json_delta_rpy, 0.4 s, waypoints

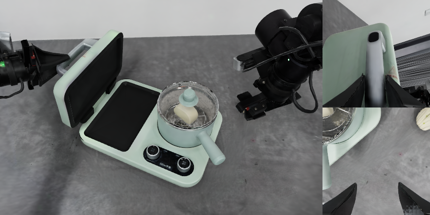R 288 -211 191, 12 6 -99, 42 -91 0, 50. L 425 237 235, 52 -82 -23, -21 -38 90, 23. Camera -40 17 629, 62 -2 -78, -3 -100 0

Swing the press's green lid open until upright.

{"right": {"position": {"x": 0.5, "y": -0.4, "z": 0.1}, "rotation": {"roll": -0.4, "pitch": -0.1, "yaw": 0.4}, "grip": 0.55}, "left": {"position": {"x": 14.8, "y": 26.6, "z": -12.7}, "rotation": {"roll": -4.2, "pitch": 3.0, "yaw": 1.7}, "grip": 0.20}}
